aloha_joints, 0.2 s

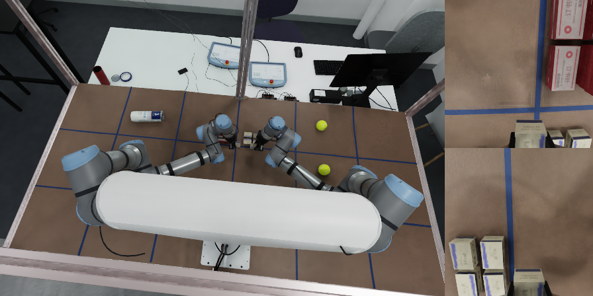R joints 44 -50 78 -68 124 154, 573 -134 88, -1 24 -97, -100 0 1, 36. L joints -39 -145 -67 -115 -118 -159, 575 0 86, 7 -25 -97, 100 0 7, 36. Camera -162 29 1573, 43 3 -90, 9 -100 1
[-0.674, -2.524, -1.165, -2.005, -2.066, -2.773, 0.41, 0.775, -0.869, 1.355, -1.191, 2.173, 2.684, 0.41]

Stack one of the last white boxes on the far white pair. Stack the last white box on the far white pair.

[-0.719, -2.781, -0.753, -2.164, -2.066, -2.743, 0.00, 0.878, -0.739, 1.095, -1.114, 2.246, 2.602, 0.00]
